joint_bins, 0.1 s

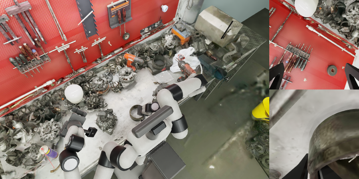R joints -35 77 -95 -141 -76 31 -67, 213 -181 41, 16 -19 -97, 67 74 -3, 13. L joints 46 69 127 -142 27 -37 -87, 279 253 454, 79 -1 -62, -32 85 -42, 89. Camera -135 204 1232, 40 -32 -86, -60 -80 2

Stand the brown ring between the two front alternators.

127 126 128 130 129 130 129 0 128 128 128 128 128 128 128 253
